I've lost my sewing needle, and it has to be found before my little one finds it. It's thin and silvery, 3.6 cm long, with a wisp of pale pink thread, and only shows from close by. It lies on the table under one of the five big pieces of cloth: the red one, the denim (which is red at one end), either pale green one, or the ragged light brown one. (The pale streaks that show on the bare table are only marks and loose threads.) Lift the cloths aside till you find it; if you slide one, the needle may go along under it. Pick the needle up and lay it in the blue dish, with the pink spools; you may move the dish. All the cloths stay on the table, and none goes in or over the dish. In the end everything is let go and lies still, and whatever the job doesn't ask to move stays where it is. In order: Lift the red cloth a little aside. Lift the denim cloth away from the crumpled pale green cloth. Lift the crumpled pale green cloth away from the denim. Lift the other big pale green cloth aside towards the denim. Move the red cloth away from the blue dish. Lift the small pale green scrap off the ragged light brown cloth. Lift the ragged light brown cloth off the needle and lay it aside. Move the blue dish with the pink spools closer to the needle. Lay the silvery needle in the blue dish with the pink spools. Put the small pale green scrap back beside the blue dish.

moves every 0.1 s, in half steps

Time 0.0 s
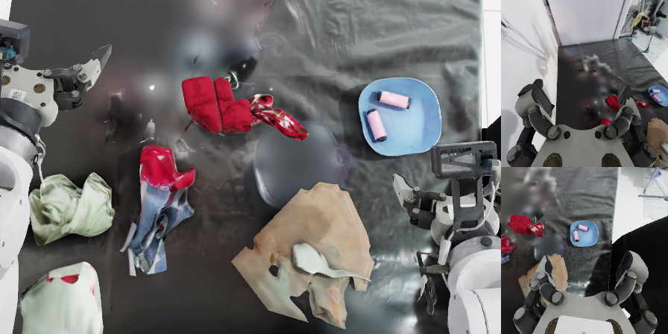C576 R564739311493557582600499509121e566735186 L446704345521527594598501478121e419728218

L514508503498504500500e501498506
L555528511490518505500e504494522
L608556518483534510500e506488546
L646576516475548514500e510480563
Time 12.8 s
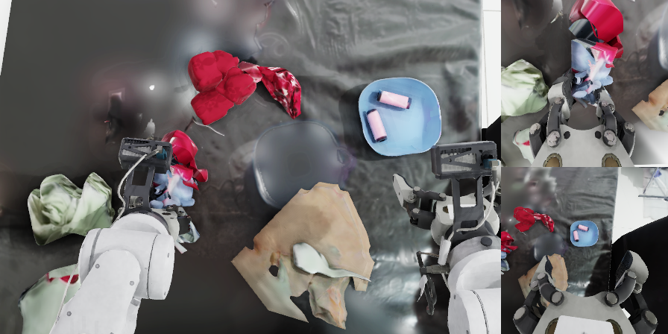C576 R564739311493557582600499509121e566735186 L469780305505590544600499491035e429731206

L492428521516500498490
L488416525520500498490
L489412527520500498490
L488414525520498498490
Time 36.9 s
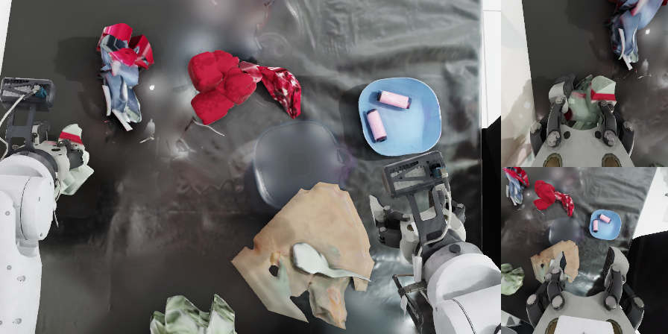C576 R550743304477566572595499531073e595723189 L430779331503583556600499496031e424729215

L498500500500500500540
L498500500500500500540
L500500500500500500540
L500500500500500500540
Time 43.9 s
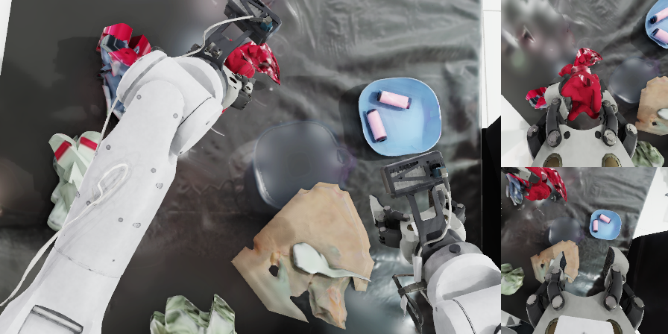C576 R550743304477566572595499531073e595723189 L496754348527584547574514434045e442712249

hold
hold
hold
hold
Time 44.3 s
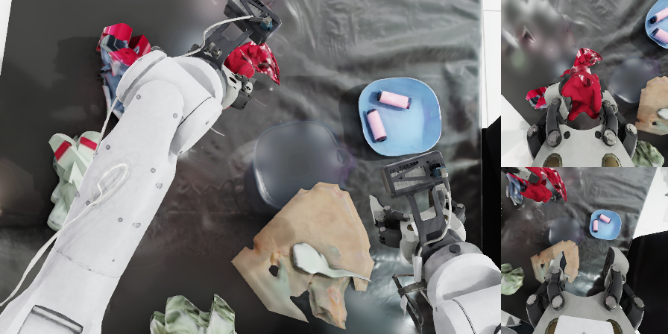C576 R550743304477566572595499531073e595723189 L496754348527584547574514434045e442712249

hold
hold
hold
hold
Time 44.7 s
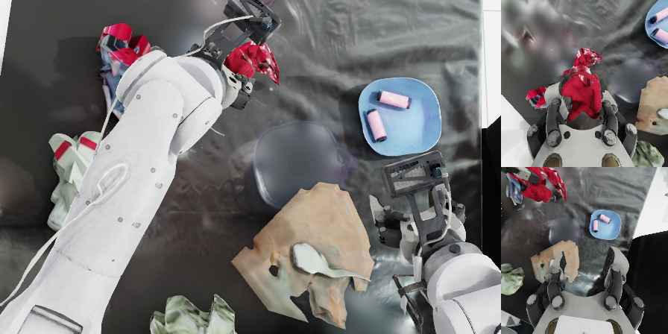C576 R550743304477566572595499531073e595723189 L496754348527584547574514434045e441713248

L486500483502500498490
L474502464504500496490
L463508445504500496490
L460508436504500496490
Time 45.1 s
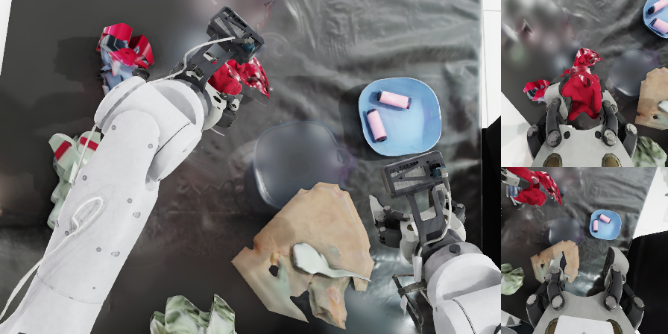C576 R550743304477566572595499531073e595723189 L491754341529582550574514434045e436719241

L457508434506500495490
L457508434505500493490
L462516439503500494490
L465522445504500496490
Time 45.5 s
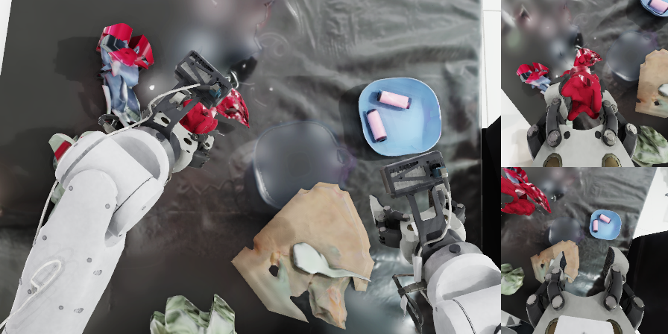C576 R550743304477566572595499531073e595723189 L483756328532579553575513435045e427726228

L474526456
L479528468
L486532475
L486538477
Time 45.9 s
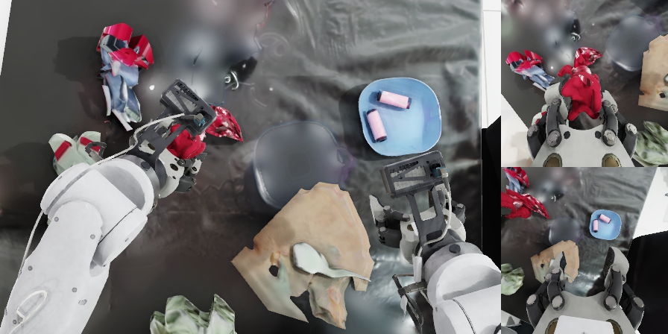C576 R550743304477566572595499531073e595723189 L479761322533578553575513435045e423728220

L488538481e478502476
L488540483e480502480
L493526489
L497514492
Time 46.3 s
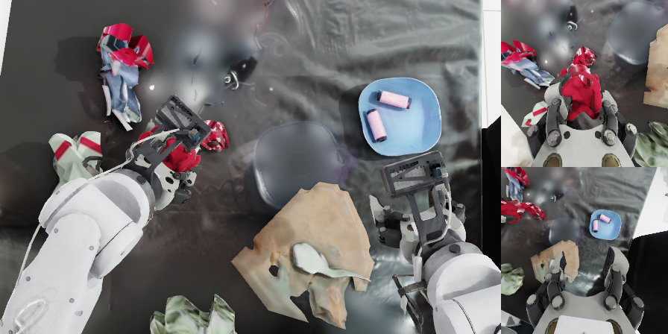C576 R550743304477566572595499531073e595723189 L477766320533578553575513435045e420729216

hold
hold
hold
hold
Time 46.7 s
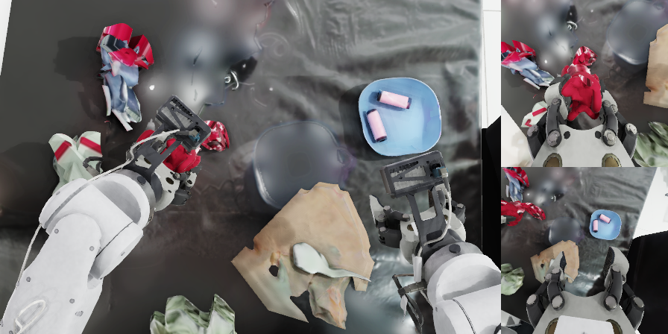C576 R550743304477566572595499531073e595723189 L477767320533578553575513435045e420729216

hold
hold
L500500500500500500540
L500500500500500500540
L500500500500500500534
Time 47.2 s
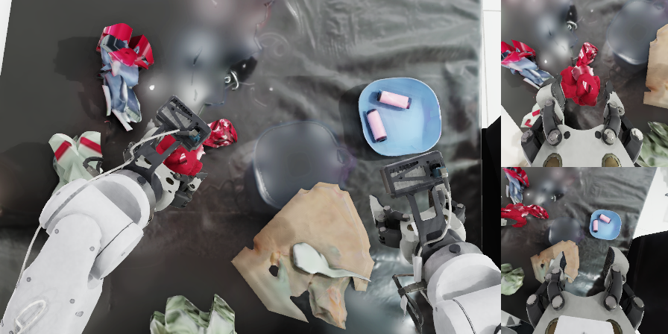C576 R550743304477566572595499531073e595723189 L477767320533578553575513435076e420729216

L500500500500500500514
hold
hold
hold
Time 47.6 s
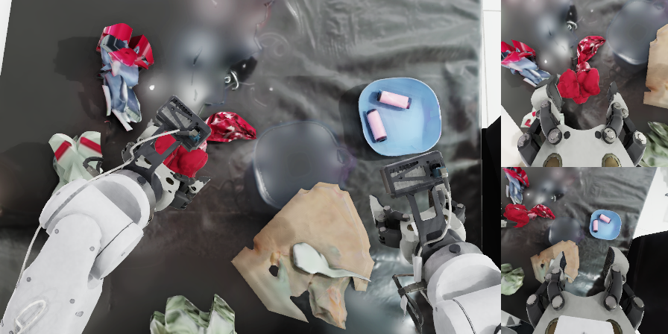C576 R550743304477566572595499531073e595723189 L477767320533578553575513435084e420729216

hold
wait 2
R483512488496488496500 L498472498506496495500
R466524477489474493500 L495444494509492491500
R453538466485462489494 L489420493513488487500
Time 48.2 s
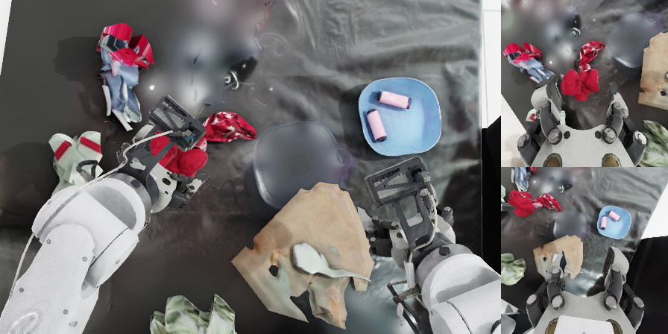C576 R544746301470570565590498543072e596722190 L477759319534574558578512439084e420729213

R446542465487458487494 L483412494515486485500
R444548463485456487493 L468420501515476485500
R444550463485456487495 L457432508513466487500
R444558463485458487495 L449444513513460487500
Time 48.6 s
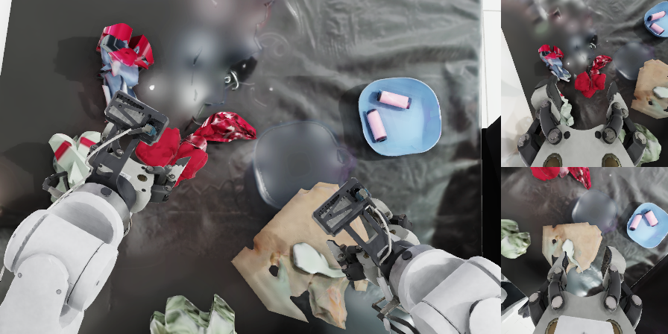C576 R532757293459579545571497570064e597721196 L469744321527565571590510457084e421730208

R438568460485458487500 L445450517513458485500
R449558467487466491500 L439454518511458485500
R461546476491472493500 L438452520511458485500
R481524490496486496500 L449460517509466487500
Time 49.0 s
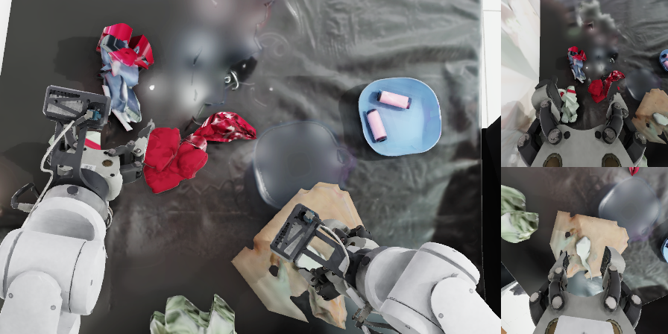C576 R522768286456585528553500585062e595723202 L456734326509557582599502487084e426731204

R494508499 L463468514507474491500
Re509492507 L481482508504486496500
Re509492507 L498490502
hold
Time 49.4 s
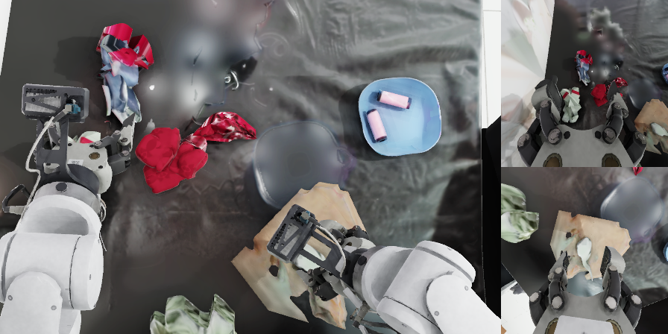C576 R522768286456585528553500585062e595722203 L452732327503555584600500496084e428731204

L500496500
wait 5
R500512500495500492500
R500522498491500487500
R496528500488500481500
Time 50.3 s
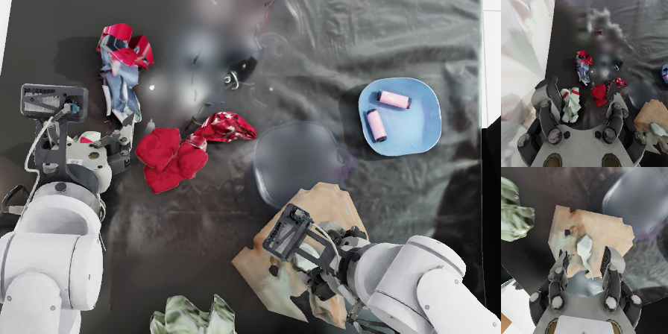C576 R523772286462590524553500585062e594722206 L452731327503555584600500496084e428731205

R496534500486500477500
R490530503491498487500e492492543
R490524503497498494500e507486531
R504526502
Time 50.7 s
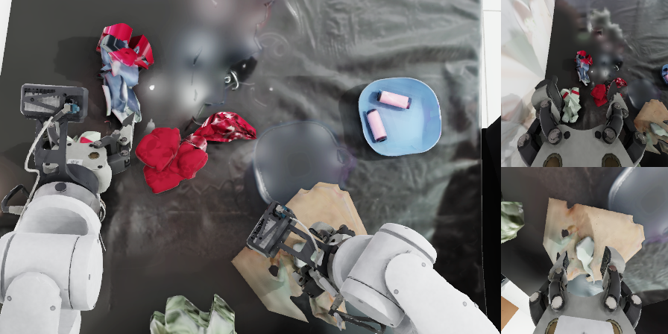C576 R521778286470594518553500585062e591722213 L452731327504555584600500496084e428731205

R502530500
R500520500498500498460
R498508496498500498460e503496506
R498500498500500500460e507494505
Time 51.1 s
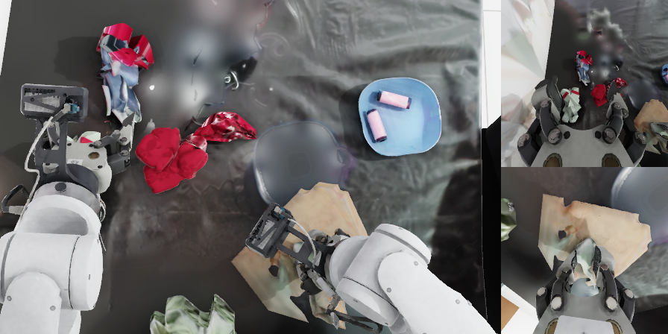C576 R521781286471594518553500585031e591722213 L452731327504555584600500496084e428731205

R502500500500500500470
R500498500500500500470
R498498500500500500470
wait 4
R508480495
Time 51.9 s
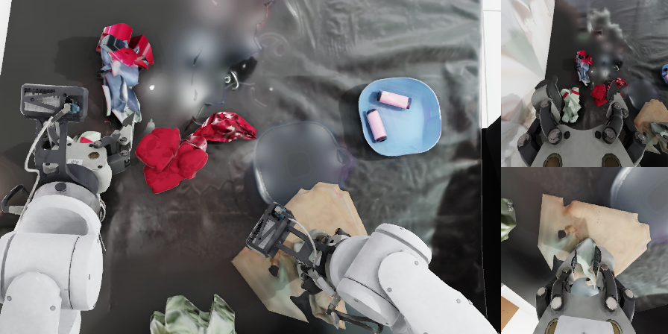C576 R522780286471594518553500585031e592721213 L452731327504555584600500496084e428731205

R513460491
R531458485
R544466478e557460485
R565488464e571448469
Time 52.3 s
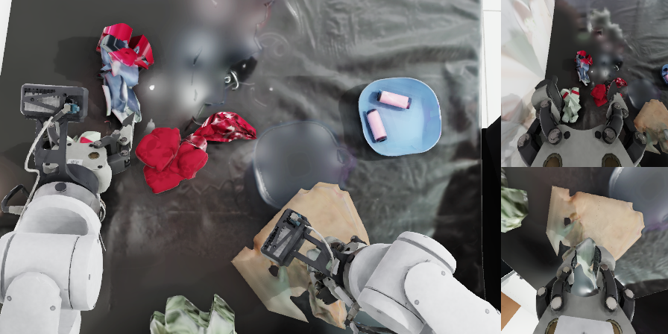C576 R527773282470594518553501585031e600716210 L452731327504555584600500496084e428731205

R580500458
R586508450
R583508448
R576514451
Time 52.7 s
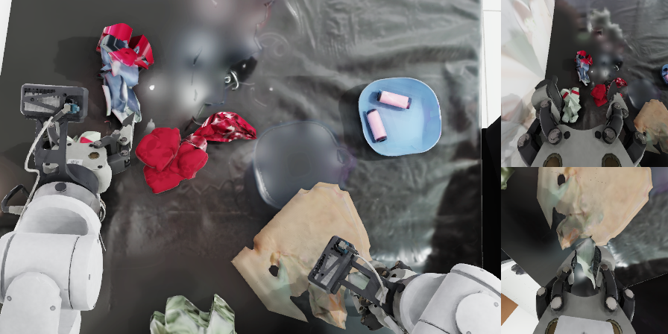C576 R542774273470594519553500585031e612705201 L452731327504555584600500496084e428731205

R572520455
R553534465
R538544474
R524540482
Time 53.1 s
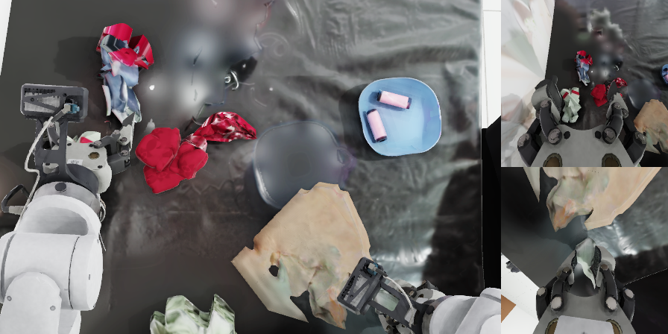C576 R551779267471594519553500585031e617698195 L452731327504555584600500496084e428731205

R519532486
R511518493
R506510495
R502504498
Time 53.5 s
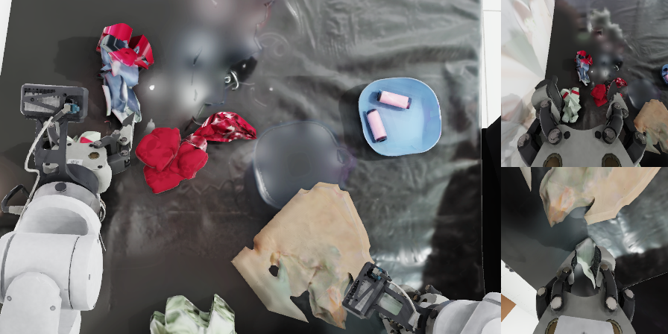C576 R553782266471594518553500585031e617698194 L452731327504555584600500496084e428731205

R502504498
R502504498
R502502498
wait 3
R500500500500500500525
R500500500500500500525
R500500500500500500520
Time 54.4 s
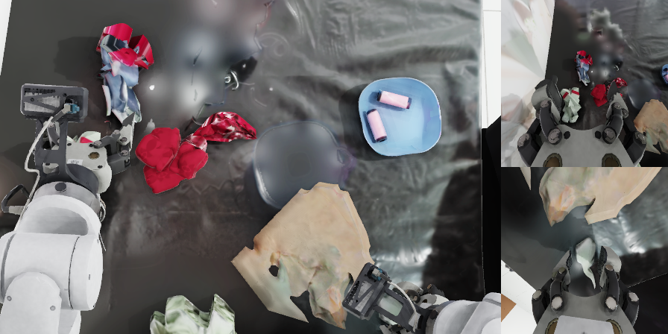C576 R553783266471594518553500585051e618698194 L452731327504555584600500496084e428731205

hold
hold
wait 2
R502472498505500506500
R504444496509500511500
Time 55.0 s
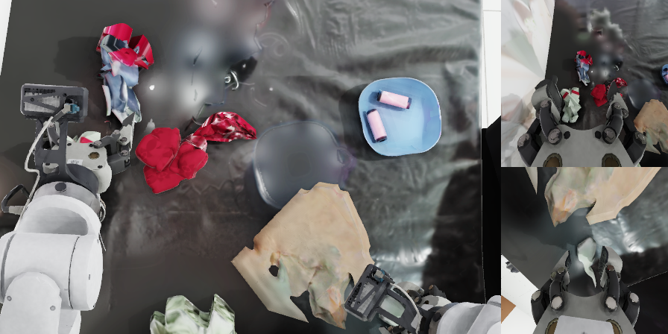C576 R552779266468592520553500585053e619695193 L452731327504555584600500496084e428731205

R496436498511514511500
R482442500511526511500
R460458498511536509510
R452476501509544507510
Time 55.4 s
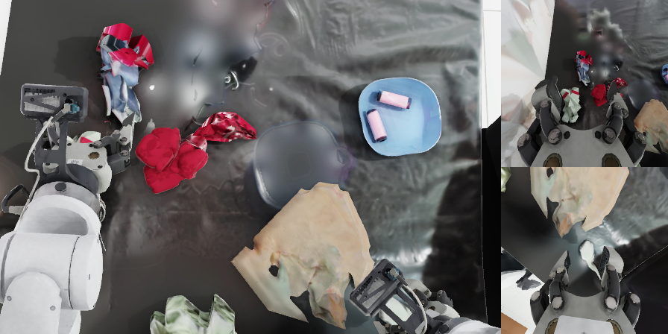C576 R549769268469588536572497570060e621689191 L452731327504555584600500496084e428731205

R436488500507546509511
R430492501509546509507
R426496501509546511508
R426500501507546513505
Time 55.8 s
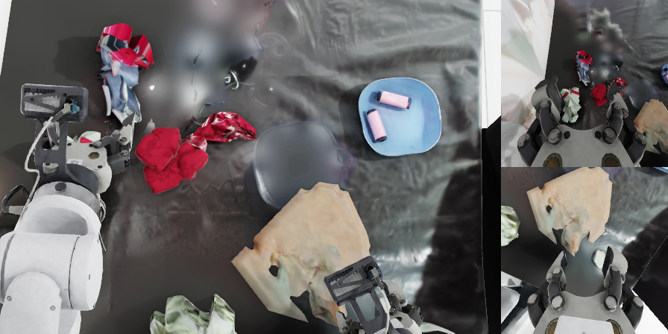C576 R539768269481584552592496540071e613704189 L452731327504555584600500496084e428731205

R436504500505538512505
R444504501505528510500e428576483
R468502503503514506500e454546482
R484504496498506504500
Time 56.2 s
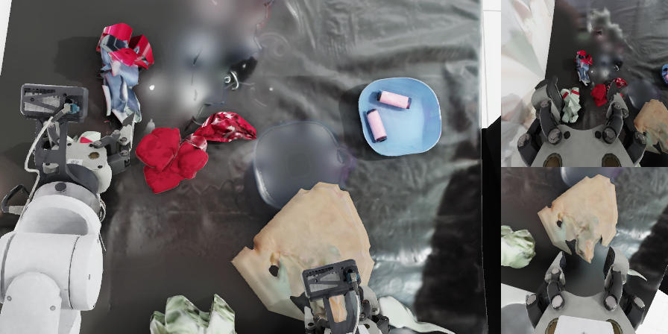C576 R531768269486581557597500524074e603717187 L452731327504555584600500496084e428731205

hold
hold
hold
hold
R500514502490502499500
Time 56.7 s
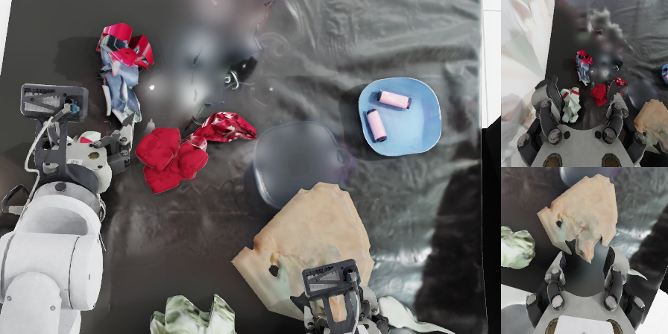C576 R531769269487582555597500523074e601718187 L452731327504555584600500496084e428731205

R498528504480504496500
R495534511475504494494
R493538515473504495494e451538535
R493534515480504496495e456532522
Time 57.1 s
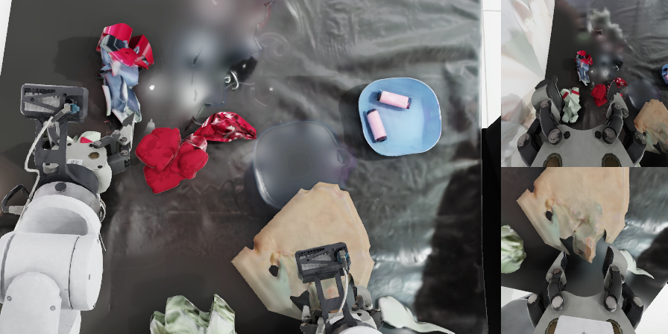C576 R531778269492592539598500521069e596723193 L452731327504555584600500496084e428731205

R493526513488504499500
R497522508
R498522504
R500520500
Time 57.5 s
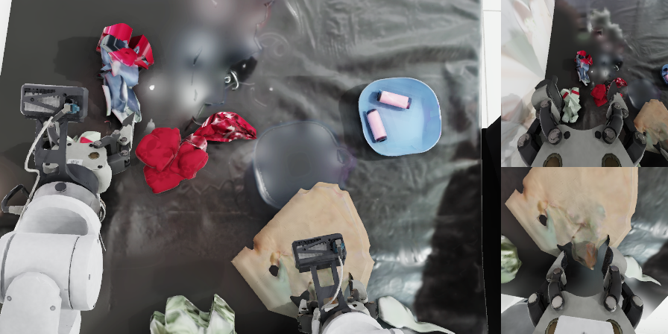C576 R530782271493593536598500519068e592725195 L452731327504555584600500496084e428731205

R500518498
R500512496498500500460
R502508496498500500460
R501508492498500498460
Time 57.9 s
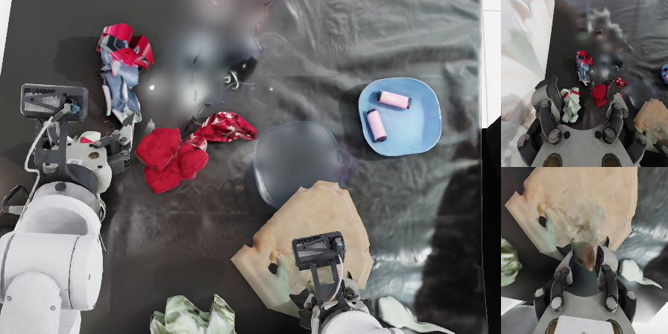C576 R530782272492592538598500519034e592725194 L452731327504555584600500496084e428731205

R501512488496500498461
R503512490496500498472
R503512488494500499488
R501510488
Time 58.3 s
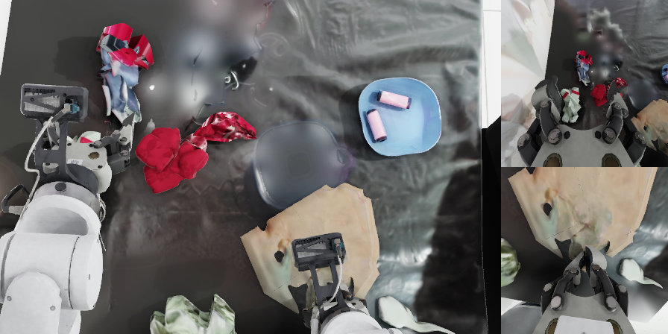C576 R530783271493593537598500519000e592725194 L452731327504555584600500496084e428731205

R501508492
R501508492
R501508492
R501506494
R501506494
R501506494
R501506494
R501506494
R501506494
R501506494
R501506494
R501506494
R501506494
R501506494
R501506494
R500492496498500500514
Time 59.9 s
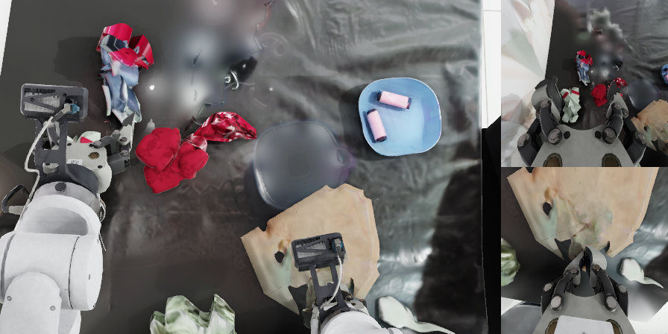C576 R530783271493593536598500519001e592725195 L452731327504555584600500496084e428731205

R500476500498500500510
R504466524500492500540
R509462549504484502540
R519466571506478501540
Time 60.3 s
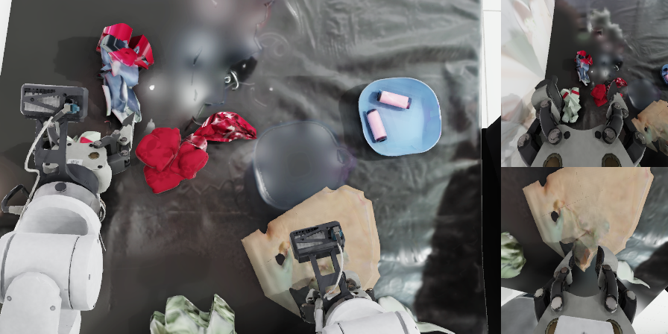C576 R530778275489594534596501528046e593724199 L452731327504555584600500496084e428731205

R524474578506476499540
R526488582500478498540
R524500580494478497540e505478574
R521510572492482497537e503476572
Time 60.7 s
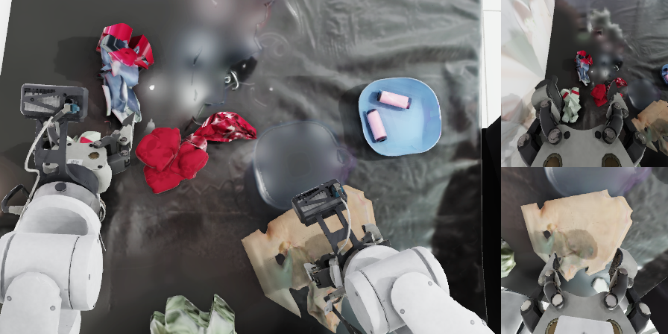C576 R534778289484595527589502545104e594721210 L452731327504555584600500496084e428731205

R520514564494482497523
R510522541498490498509
R502528522
R499524506
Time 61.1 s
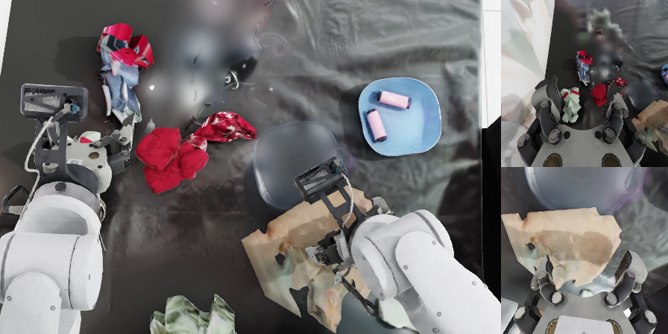C576 R536783296484596524587502550119e593720216 L452731327504555584600500496084e428731205

R500516502e509490507
R498510502e511488509
R505508506
R504504504
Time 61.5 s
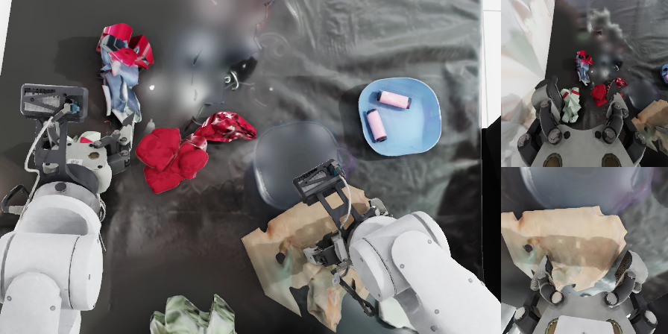C576 R535786296483595525587502550120e594719217 L452731327504555584600500496084e428731205

R502502502
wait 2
R502506502
R502510502
R502508500
